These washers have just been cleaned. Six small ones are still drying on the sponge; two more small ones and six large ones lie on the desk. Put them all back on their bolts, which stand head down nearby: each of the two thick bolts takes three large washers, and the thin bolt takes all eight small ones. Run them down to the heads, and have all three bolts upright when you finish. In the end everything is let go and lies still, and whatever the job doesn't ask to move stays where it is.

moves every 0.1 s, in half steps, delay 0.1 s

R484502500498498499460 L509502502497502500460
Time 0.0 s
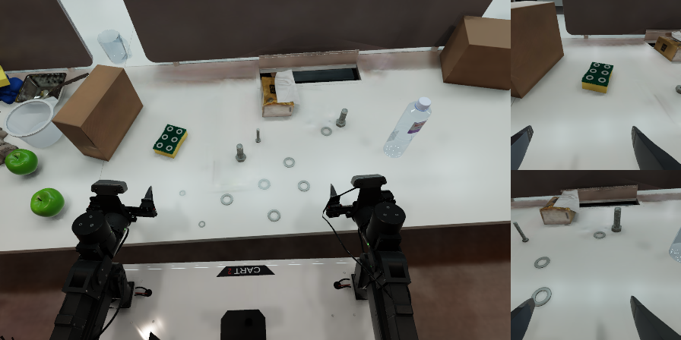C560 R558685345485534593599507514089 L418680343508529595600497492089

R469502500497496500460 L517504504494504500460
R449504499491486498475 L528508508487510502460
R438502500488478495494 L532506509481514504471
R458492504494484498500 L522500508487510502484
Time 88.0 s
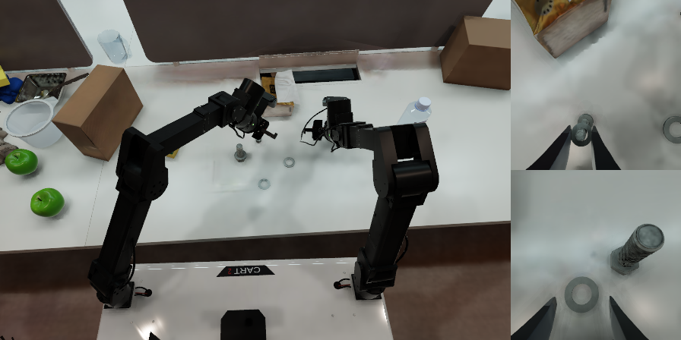C560 R556703404506576565600499492048 L500694397528587540581501442019

L499514502
L499514502
L499516502
L499514502
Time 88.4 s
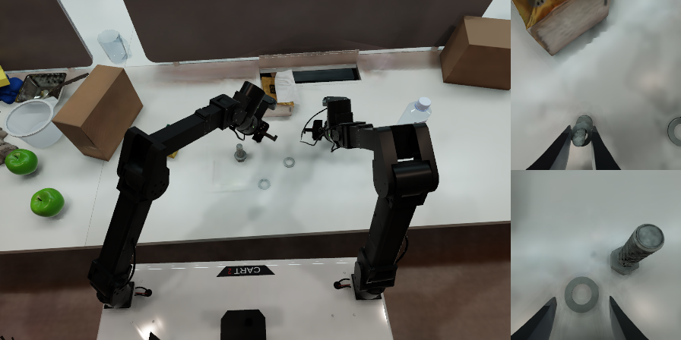C560 R556703404506576565600499492048 L500696397528587540581501441019

L499516502
L499518502
L499514502
L499516502
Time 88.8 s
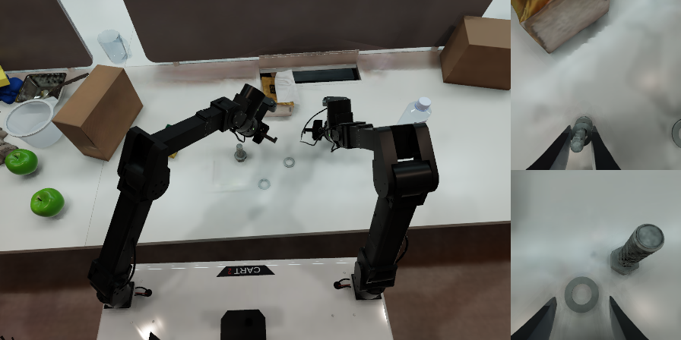C560 R556703404506576565600499492048 L500699397528587540581501441019

L499518502
L499516502
L499510502498500499514
L499506502500500500509
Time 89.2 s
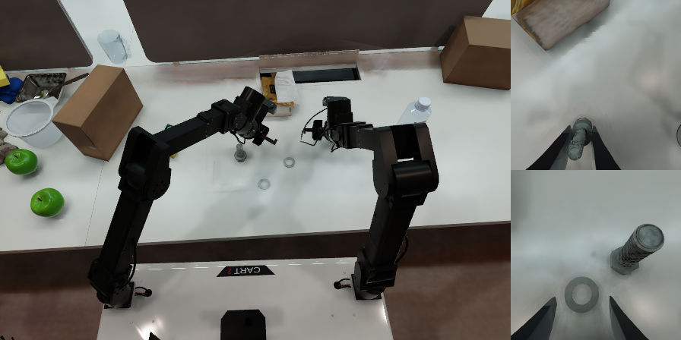C560 R556703404506576565600499492048 L500701397528587540581501441019

L499506502500500500506
L497506503
L496506502
L497506500
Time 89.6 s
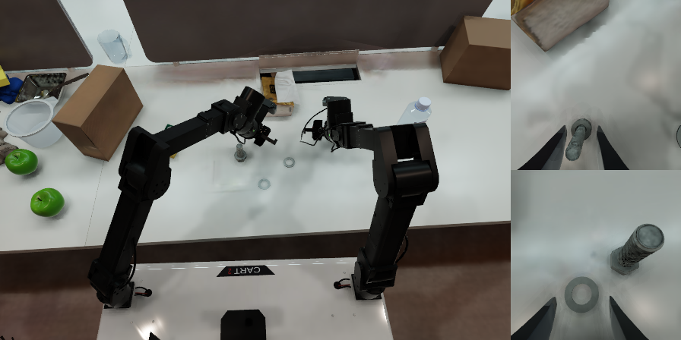C560 R556703404506576565600499492048 L500701397529587540581500441027

hold
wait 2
L497486497
L494472492500498500500
L489446485503490497500
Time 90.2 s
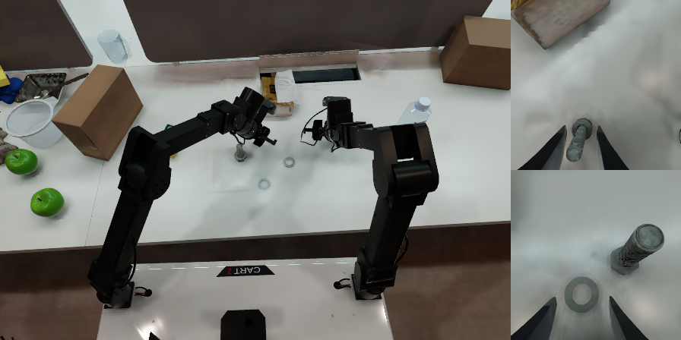C560 R556703404506576565600499492048 L500701397528587540581500441027

L487420484507484495500
L478430489508482494500
L464454493507480495500
L442478504505482497500
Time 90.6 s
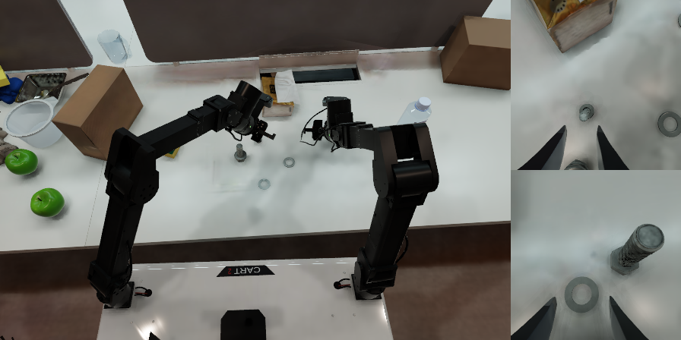C560 R556703404506576565600499492048 L497690394527585545585500447027

L427484515508484496500
L425486521510484495500
L429488519510486495500
L429488516510488495500
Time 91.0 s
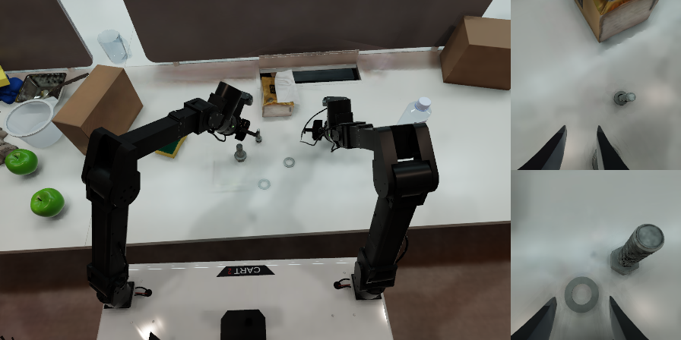C560 R556703404506576565600499492048 L483690396523584550590500457027

L432490516508488496500
L431490517508488496500
L432492516508490496500
L433492514508490496500
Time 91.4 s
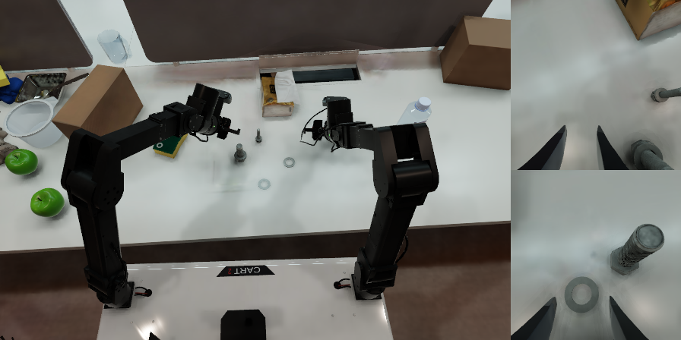C560 R556703404506576565600499492048 L467690398519581555594501466027

L432494516510490495500
L431494517510490495500
L433494517508490496500
L432494516510490498500
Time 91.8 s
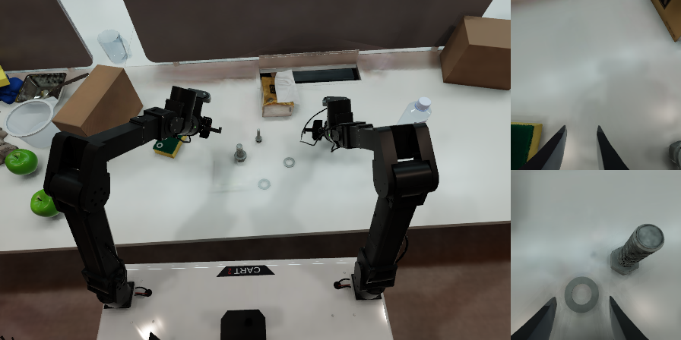C560 R556703404506576565600499492048 L455691400517579559596500472027

L430496514510490498500
L435496515510490498500
L437496515508490496500
L447498513507492498500
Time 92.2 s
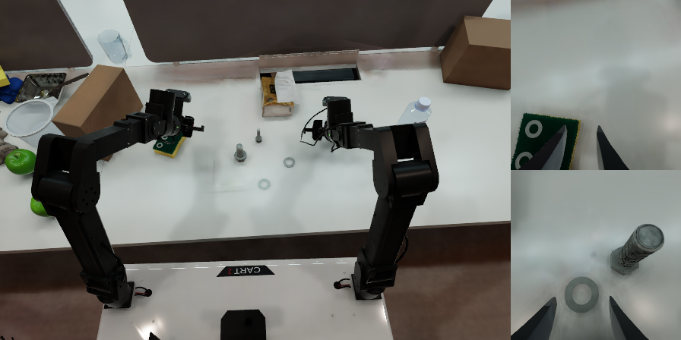C560 R556703404506576565600499492048 L440693403512576563598501481027

L457498511507494498500
L465496510507496498500
L474494509507498498500
L484492507
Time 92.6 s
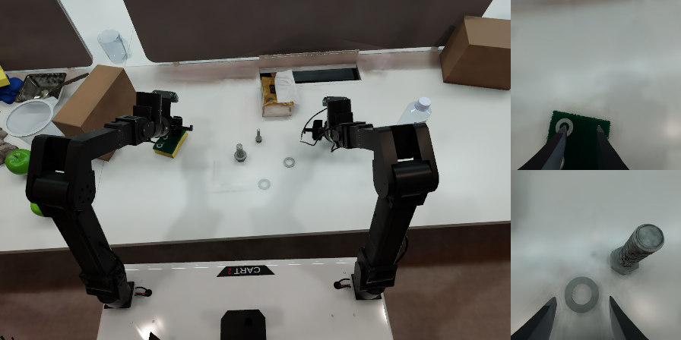C560 R556703404506576565600499492048 L433694404510575565599501484027

L490496505504498498500
L492500504
L489502504504496498500
L488504505
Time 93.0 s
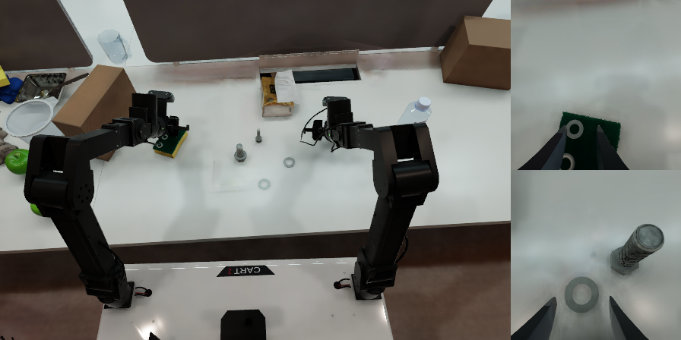C560 R556703404506576565600499492048 L430694405509574567599500486027

L489506507503496500500
L488508505
L493506502
L496500502
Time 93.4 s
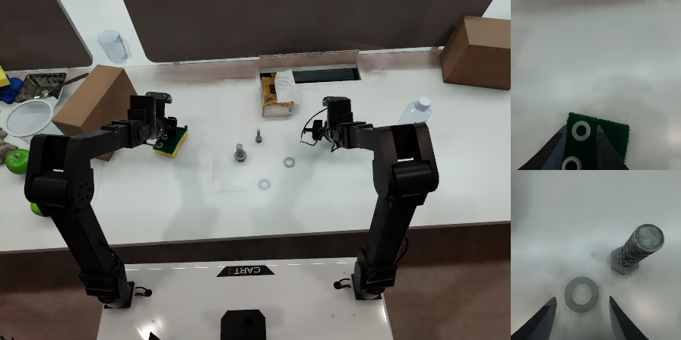C560 R556703404506576565600499492048 L428696405508573567599501487027

hold
hold
R498502506 L499506502
R495506512 L497516500
R495512512 L498522499
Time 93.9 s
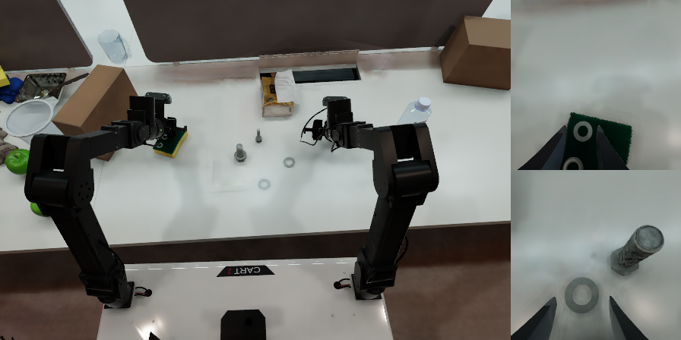C560 R556703404506576565600499492048 L428697405508573568599501487027

R498520506 L500522500
R499520504 L500516503
R497518503 L500512503
R498516499 L500508503
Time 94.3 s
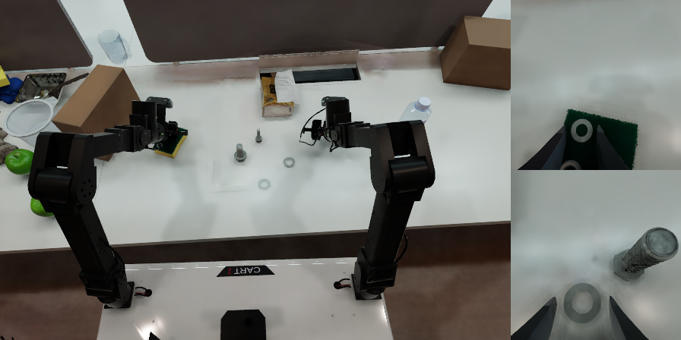C560 R555705406506576565600499492048 L428701405508573568599501487027

R498514493 L499504502
R498512496 L500502500501498498472
R498508499 L500502500501498498472
R498506499500500500460 L498502499500498500482
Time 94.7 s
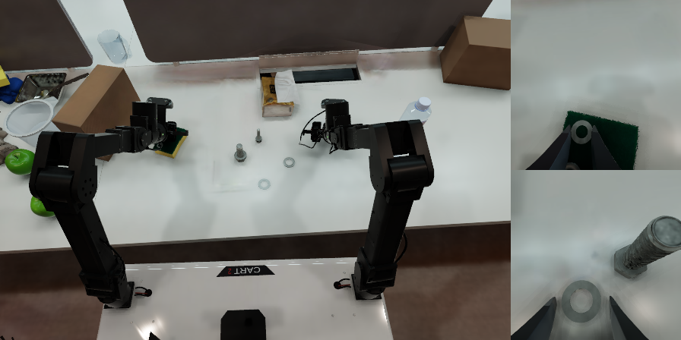C560 R556707405506576565600499492048 L428701405508572569599501488019

R498506499500500500460 L500502497500500500482
R498506499498500499465 L500502497500500500482
R498506499497500500465
R498506499497500500465
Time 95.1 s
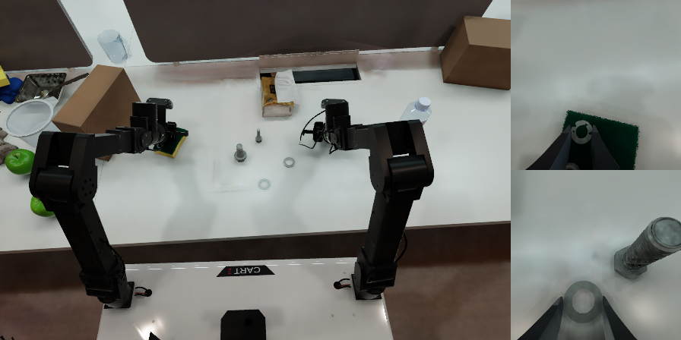C560 R555707405506575566600499492036 L428701405508572569599501488019

R500506497 L500488500
R498506496 L500474500
R498496499 L510468501
R499486502 L520468501500502500490
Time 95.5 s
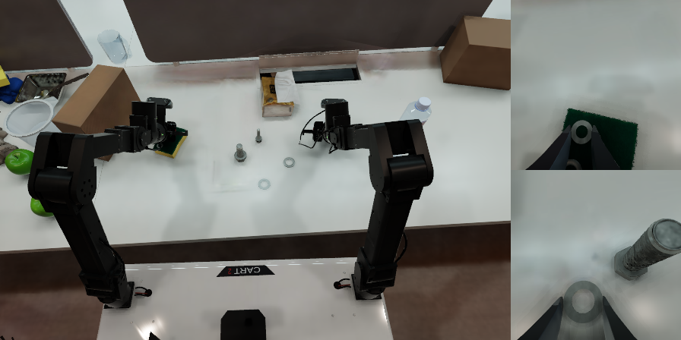C560 R555707405506575565600499492036 L428700405508573568599500488019

R499476502 L545470499497510500490
R499462502 L562472495494516500490
R500446506499498502490 L573472494494518500490
R502436507496498502490 L577476492494516500490
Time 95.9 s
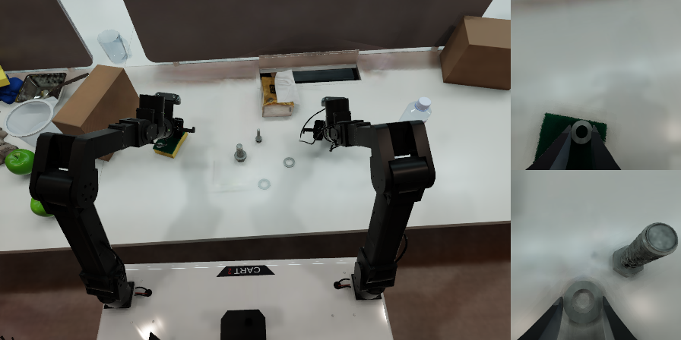C560 R555704405506578563600499492036 L436696404512575565598500482019

R502442504496496502490 L568480494494514500490
R507438504494496500490 L566484493493514502490
R512430505493496499490 L567488491493512502490
R513426506494496500490 L567488491495512503490
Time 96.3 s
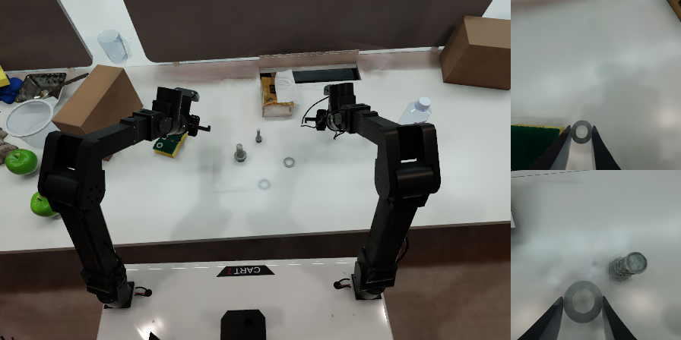C560 R556694406505580559600499493036 L450692403518578560596500472019

R519440508494496500490 L569488493495512503490
R525454511492496501490 L569488493495512503490
R525462513492496501490 L566488493494512500490
R527484515492496501490 L567488491493512502490
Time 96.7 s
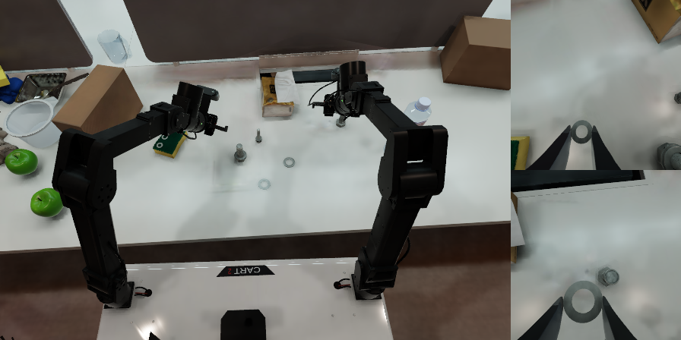C560 R561682409504583555600499494036 L465690401522581555593500462019

R531502516492496501490 L570488491493512502490
R530508517493494499490 L569490490495512503490
R522514514496496499490 L567492491495512503490
R514522512497496500490 L569492493495512503490
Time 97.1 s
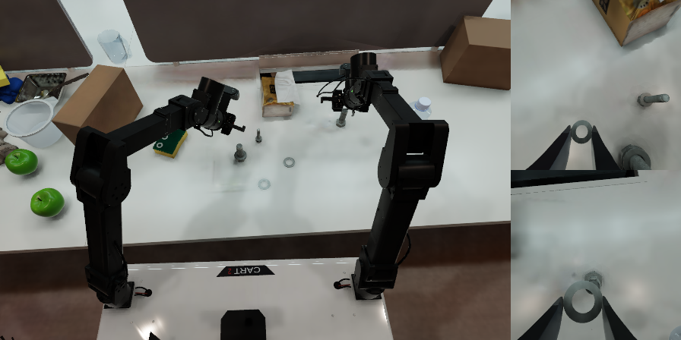C560 R566684411503586551600499495036 L477688400525583550589500455019

R509524511497496500490 L567492491495512503490
R505508512 L560494491495512503490
R504492511 L549496492495510503490
R501490508 L539496494496508502490
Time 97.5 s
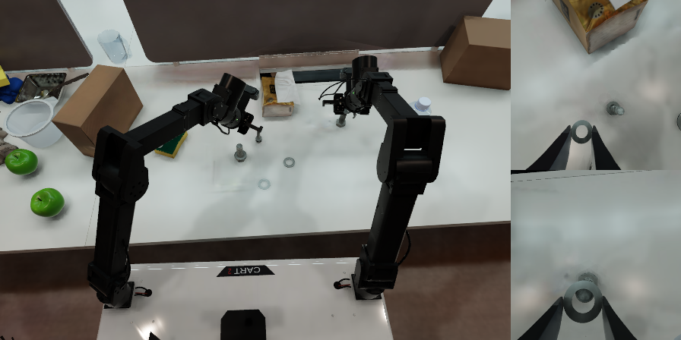C560 R567689412502588547600499497036 L490687399527585545586500448019

R500490506 L534496494497506503490
R500490506 L528494498499506502490
R500490506 L521496497
R500492506 L515500497499504502490
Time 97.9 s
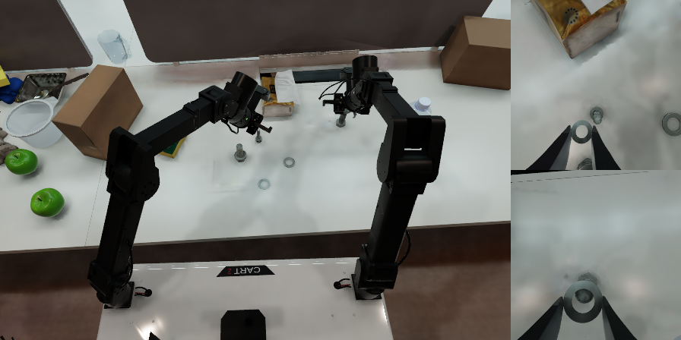C560 R568689412502588548600499497036 L496687398528586543584500445019

R500492506 L514504499499506502490
R500494503 L515506497499506502490
L514506499499506502490
L517504499499506502490
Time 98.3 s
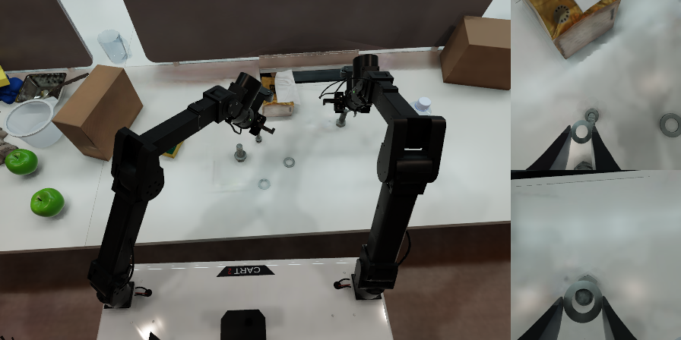C560 R568688413502587549600499497036 L498689398528587541583500444019

L511500499
L507498498
L506494500
L504494501
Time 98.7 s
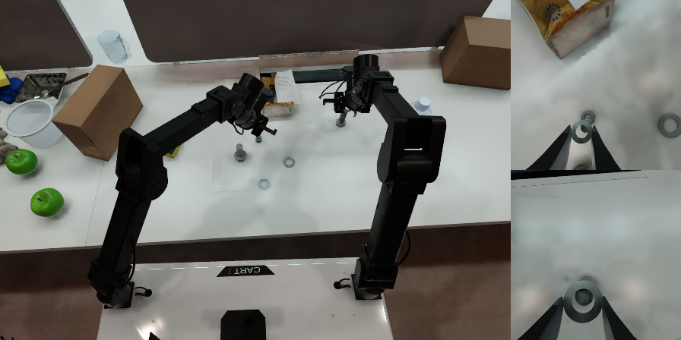C560 R568688413502587549600499497036 L499690397527588540582501443019

L504496501
L504496498
L503496500
hold
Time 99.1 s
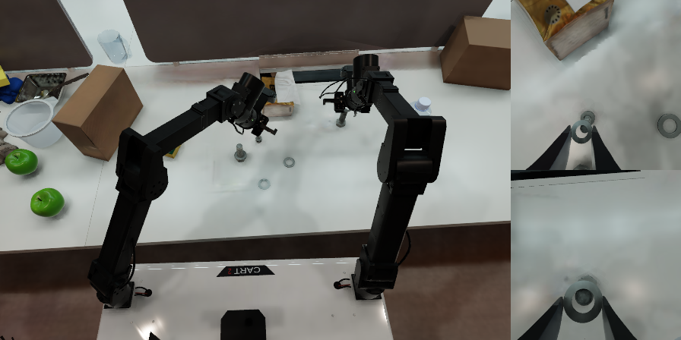C560 R568688413502587549600499497036 L499689397528587540581501442019

hold
hold
hold
R498504499 L500504497
R500508497 L498506496
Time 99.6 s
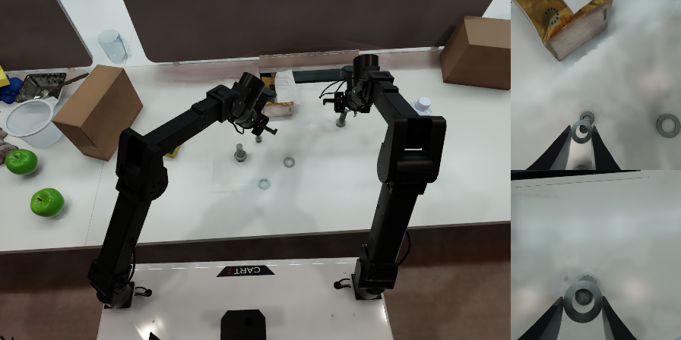C560 R568688413502587549600499497035 L499689397528587540581501442019

R498510499 L500506497
R500508500
R499506502 L502496501
R500508500
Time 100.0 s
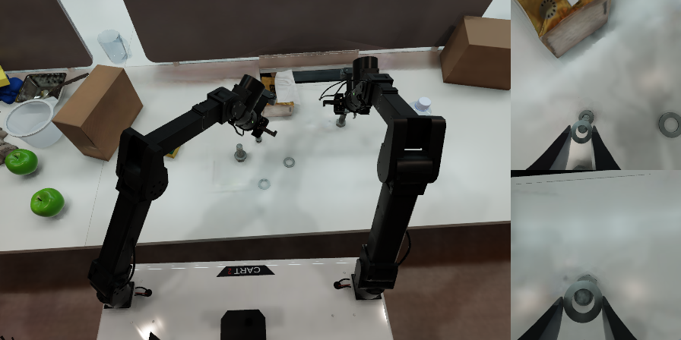C560 R568689413502587549600499497035 L499691397528588539581501442019

R500508500 L500498500
R500510500 L502496501
R500510500 L500498500
R500512500 L500500500
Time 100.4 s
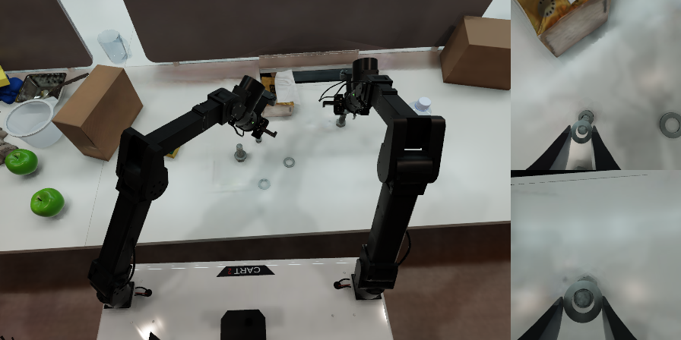C560 R568690413502587550600499497035 L499692397528588539581501442019

R498514499 L500500500
R498516499 L502498501
R500520500 L500500503
R500522500 L502500501
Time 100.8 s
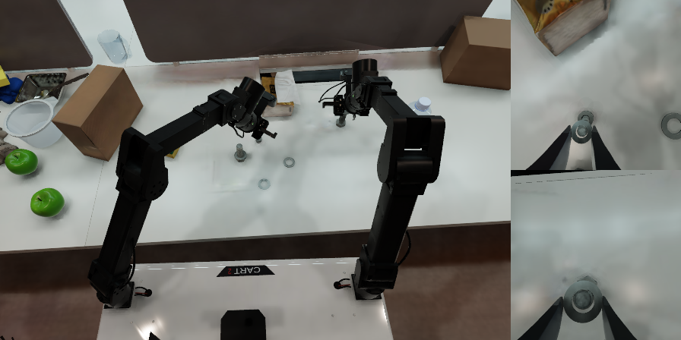C560 R568691413502587550600499497035 L499693397528588539581501442019

R500526500 L500502500
R500524500 L500504500
R500522500 L499502502
R500520500 L500502503
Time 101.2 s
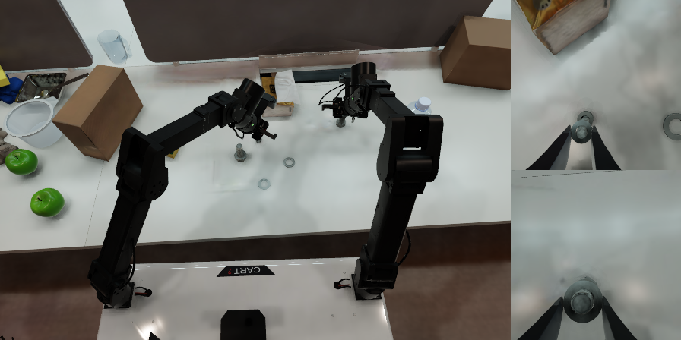C560 R568693413502587550600499497035 L499694397528588539581501442019

R500522500 L500506503
R500520500 L500508503
R500522500 L500512503
R500522500 L499516502
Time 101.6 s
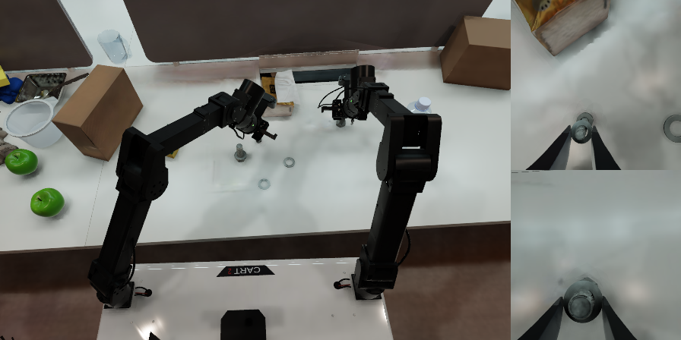C560 R568696413502587550600499497035 L500694397528587540581501442019

R500522500 L500516500
R500520500 L499516502
R500522500 L500518503
R500520500 L499518502
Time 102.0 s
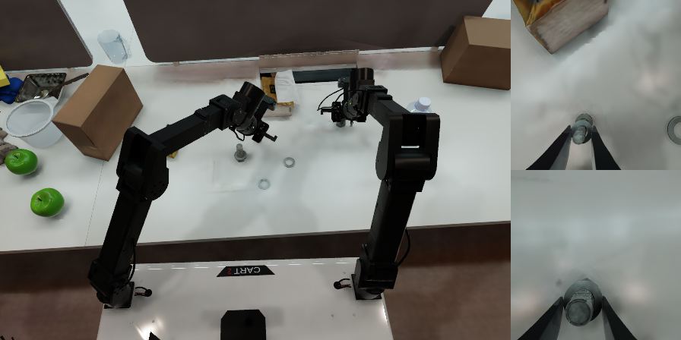C560 R568698413502587550600499497035 L500697397528587540581501442019

R500522500 L499518502
R500522500 L499518502
R498522499 L499516502
R498516499499500502514 L499512502500500500514
